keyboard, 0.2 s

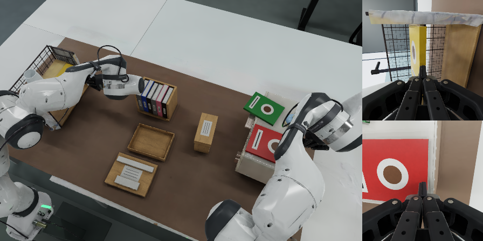R 452 908 413, -16 98 8, 89 18 -42, 0. L -485 1015 818, -91 28 31, 27 96 -9, 0. Camera 1189, 0 87 50, 100 0 0

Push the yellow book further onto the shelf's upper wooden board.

-
